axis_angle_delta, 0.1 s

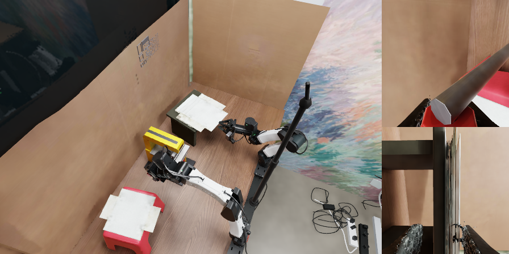R 330 -290 209, 99 14 -3, 3 -1 100, 35. L 514 218 334, 77 -3 -64, -64 1 -77, 29. Camera 106 617 1367, 26 -55 -79, -90 -43 0

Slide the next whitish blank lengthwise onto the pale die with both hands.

right position: 1.1 -0.4 1.5; rotation: -0.26 -0.75 -0.61 2.4; gripper: 0.0
left position: 0.0 0.0 0.0; gripper: 2.8
